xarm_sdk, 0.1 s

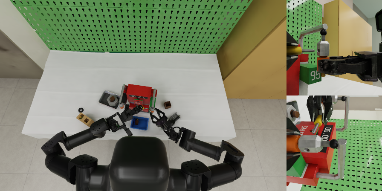R 397 -73 289, 77 63 -4, 63 -77 7, 28. L 403 11 320, 56 -83 1, 0 -2 -100, 15. Camera 70 -6 1249, 42 0 -91, 5 -100 2
right.set_servo_cartesian([397.1, -73.0, 288.6, 117.3, -85.5, 102.0])
right.set_gripper_position(225)
left.set_servo_cartesian([403.2, 11.3, 320.0, -89.2, -0.5, -145.7])
left.set_gripper_position(120)

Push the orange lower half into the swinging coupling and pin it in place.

right.set_servo_cartesian([397.2, -72.9, 295.5, 116.4, -85.5, 102.7])
right.set_gripper_position(0)
left.set_servo_cartesian([403.0, 11.2, 320.1, -89.2, -0.5, -145.7])
left.set_gripper_position(0)
